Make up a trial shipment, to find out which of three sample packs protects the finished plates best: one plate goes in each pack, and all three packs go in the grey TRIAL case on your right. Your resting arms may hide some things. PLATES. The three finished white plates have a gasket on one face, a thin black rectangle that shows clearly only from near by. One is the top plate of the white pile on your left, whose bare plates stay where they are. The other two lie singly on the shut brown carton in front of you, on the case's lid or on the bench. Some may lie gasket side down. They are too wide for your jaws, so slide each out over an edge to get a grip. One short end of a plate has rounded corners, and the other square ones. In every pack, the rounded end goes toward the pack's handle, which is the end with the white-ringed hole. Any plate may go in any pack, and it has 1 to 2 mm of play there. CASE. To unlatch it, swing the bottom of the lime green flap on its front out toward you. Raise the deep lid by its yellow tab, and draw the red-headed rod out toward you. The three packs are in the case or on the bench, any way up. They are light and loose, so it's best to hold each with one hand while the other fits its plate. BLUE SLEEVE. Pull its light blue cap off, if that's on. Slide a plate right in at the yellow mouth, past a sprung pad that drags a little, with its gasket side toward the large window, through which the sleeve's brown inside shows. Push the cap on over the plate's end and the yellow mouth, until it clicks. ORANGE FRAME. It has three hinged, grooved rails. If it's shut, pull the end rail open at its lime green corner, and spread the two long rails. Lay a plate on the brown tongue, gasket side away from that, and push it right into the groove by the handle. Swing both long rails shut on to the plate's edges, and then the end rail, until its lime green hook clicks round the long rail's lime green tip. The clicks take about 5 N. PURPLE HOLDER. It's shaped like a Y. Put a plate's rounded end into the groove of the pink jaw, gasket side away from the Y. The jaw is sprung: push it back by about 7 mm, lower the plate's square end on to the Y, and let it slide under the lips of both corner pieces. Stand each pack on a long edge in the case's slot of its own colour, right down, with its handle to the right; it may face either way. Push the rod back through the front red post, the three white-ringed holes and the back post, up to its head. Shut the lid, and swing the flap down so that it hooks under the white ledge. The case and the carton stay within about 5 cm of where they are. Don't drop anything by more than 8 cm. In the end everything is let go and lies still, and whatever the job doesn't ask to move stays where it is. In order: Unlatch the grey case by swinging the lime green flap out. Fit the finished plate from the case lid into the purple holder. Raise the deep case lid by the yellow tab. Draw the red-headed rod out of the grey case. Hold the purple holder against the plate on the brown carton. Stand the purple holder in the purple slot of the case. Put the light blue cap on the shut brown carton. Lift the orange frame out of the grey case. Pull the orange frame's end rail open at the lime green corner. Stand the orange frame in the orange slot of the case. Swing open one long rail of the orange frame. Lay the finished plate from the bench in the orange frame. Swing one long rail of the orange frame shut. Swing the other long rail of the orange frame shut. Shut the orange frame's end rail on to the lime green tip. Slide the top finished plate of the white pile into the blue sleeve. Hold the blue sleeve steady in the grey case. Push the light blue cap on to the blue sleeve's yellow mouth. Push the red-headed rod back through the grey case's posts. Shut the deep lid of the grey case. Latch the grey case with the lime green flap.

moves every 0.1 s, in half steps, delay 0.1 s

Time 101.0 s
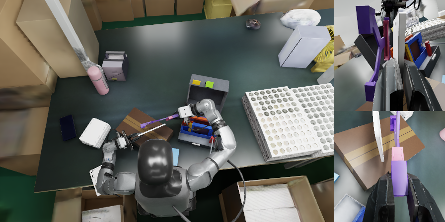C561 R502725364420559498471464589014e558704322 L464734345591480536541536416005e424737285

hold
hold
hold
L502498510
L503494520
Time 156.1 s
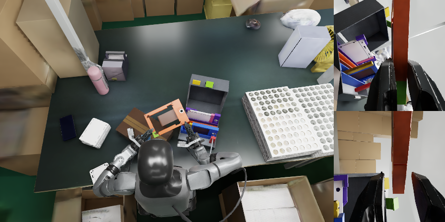C561 R516731362458468585500407464029e565715308 L477734352572476565500406466014e422735283

R495492516
R495492516
R495492514
R495492514
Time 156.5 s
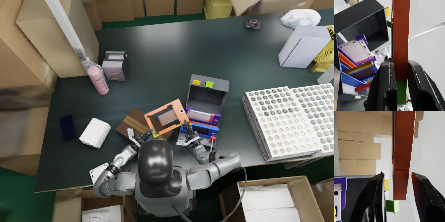C561 R515730364458468585500406465029e565715309 L477734352572476565500406466014e422735283

R497492514
R497490514
R497490512
R497490512
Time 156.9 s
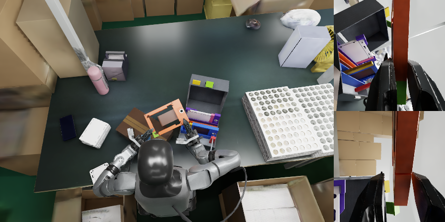C561 R515729365458468585499406465029e564715310 L477734352572476565500406466014e422735283

R497492512
R495490512
R495490514
R495490512
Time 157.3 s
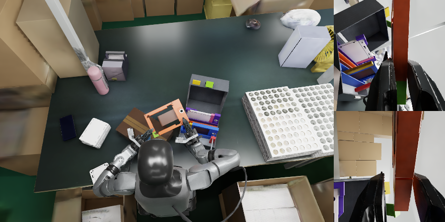C561 R514729366458468585500406465029e564715311 L477734352572476565500406466014e422735283

R497492512502502500471
R500492510502500500471
R502492508502502500485
R502494508500502500487
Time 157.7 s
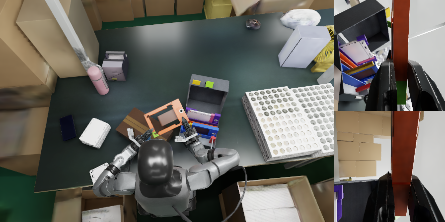C561 R513729367457468585500406465014e563715311 L477734352572476566500406466014e422735283

R504494506500502500487
R504494506500502500487
R502494506
R502494504
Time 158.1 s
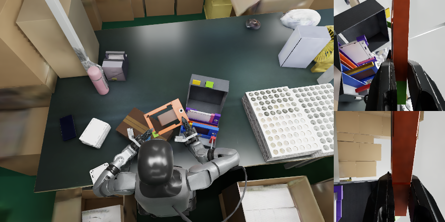C561 R513728367457468585500406465014e563715311 L477734353571476566500406466014e422735283

R502494504
R504496502
R502496502
hold
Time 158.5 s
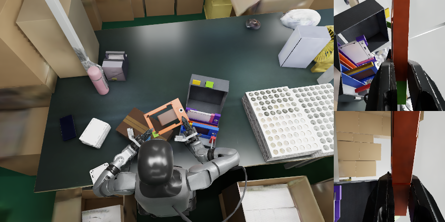C561 R513728368457468585500406465014e564715311 L477734352572476566500406466014e422735283

hold
hold
L494500498500504502490
L488502497500510506490
L484504495500514506490
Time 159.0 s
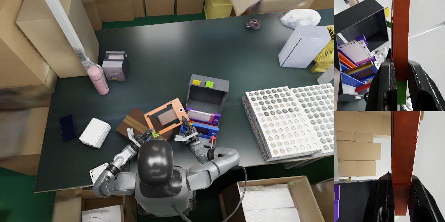C561 R513727368458468585500407465014e564715312 L477734352573476564500406465014e421735283

L484506495500514506490
L482504495500512506490
L482504495500512506490
L466502500500512506509e496496508
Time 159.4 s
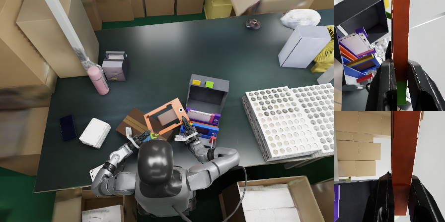C561 R513727368458468585500406465014e564715312 L475734351579479557500406465014e420733284

L450502504500514506500e495492512
L439498513500510506500
L437494523502506506500
L437490529502502504500
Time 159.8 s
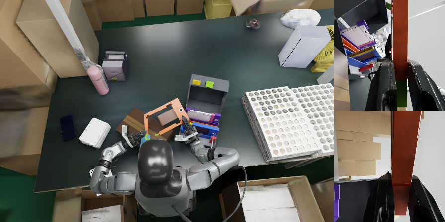C561 R513727368458468585500406465014e563715312 L469735350586482548500406466014e419731286

L438488533502502502500e500490536
L442488535e506494540
L442488539500498500500
L446488542
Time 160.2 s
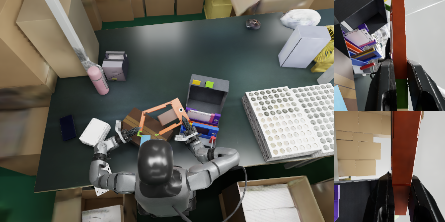C561 R513727368458468585500406465014e563715312 L461733354588483544499406465014e418729293

L454486540500494502500
L463492532500492502500
L471496523500494502500
L475494521502494500500
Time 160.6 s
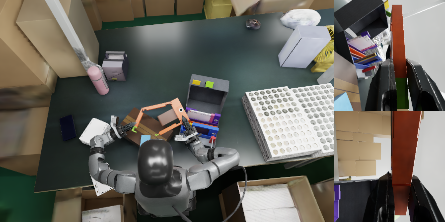C561 R513728368458468585500406465014e563715312 L455731359589484543499406466014e418726299

L477494521502494500500
L477492521502494500500
L477492521502494500500
L477492521502494502500
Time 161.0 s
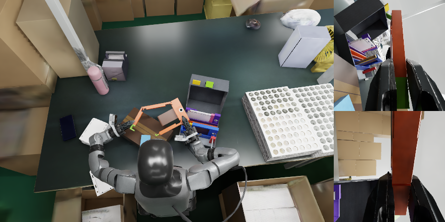C561 R513728368458468585499406465014e563715312 L453731362589483543499406466014e419724302

L477490521502494502500
L481492517502494500500
L485496511502494500500
L488496509502494500500
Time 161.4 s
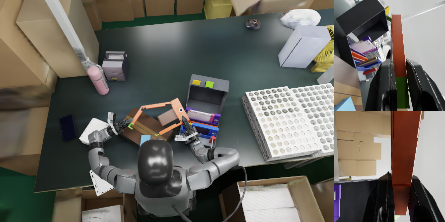C561 R513728368458468585500406465014e563715312 L451730363589484544499406466014e419723305

L492496508502494502500
L492496508502494502500
L492494508504494502500
L492494508
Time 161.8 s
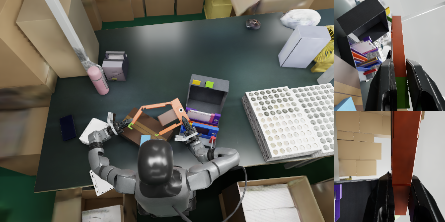C561 R513728368458469585499406465014e564715312 L451730364588484544500406466014e419722305

L492494506
L494496504
L498496502
L498498502
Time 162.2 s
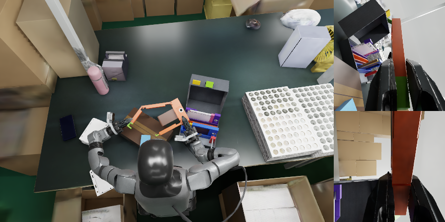C561 R513728368458469585500406465014e564715312 L450730364588484546501406465014e419722305

hold
hold
hold
hold
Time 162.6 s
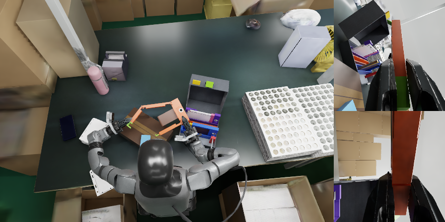C561 R513728368458468585500406465014e564715312 L450729365587484546501406465014e419722305

hold
L502500500498502500531
L502500500498502500531
L502502498498502500519
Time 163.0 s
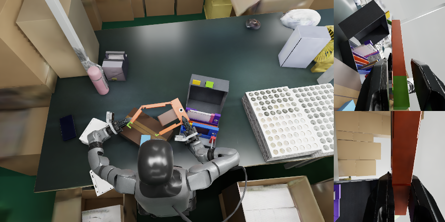C561 R513728368458468585500406465014e564715312 L450729365587484546501406465034e419722305

hold
L509508480
L516514465
L520510455
